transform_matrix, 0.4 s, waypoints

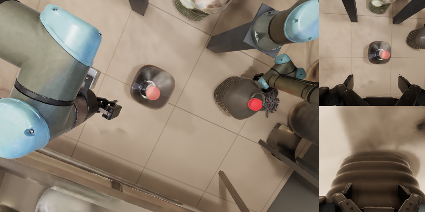R -151 -675 132, -49 26 -83, -45 -89 -1, 88. L -461 170 988, 0 -12 -99, 0 -99 12, 87. Camera -314 85 1531, -18 -14 -97, 43 -90 5
right matrix: 0.740 -0.455 -0.495 -0.151 -0.372 -0.890 0.262 -0.675 -0.560 -0.010 -0.828 0.132; gripper: 0.088
left matrix: 1.000 0.000 -0.003 -0.461 0.000 -0.993 -0.117 0.170 -0.003 0.117 -0.993 0.988; gripper: 0.087

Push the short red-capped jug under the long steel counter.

right matrix: 0.735 -0.458 -0.501 -0.162 -0.375 -0.889 0.262 -0.673 -0.565 -0.005 -0.825 0.137
left matrix: 1.000 0.001 -0.001 -0.460 0.001 -0.993 -0.116 0.170 -0.001 0.116 -0.993 0.988
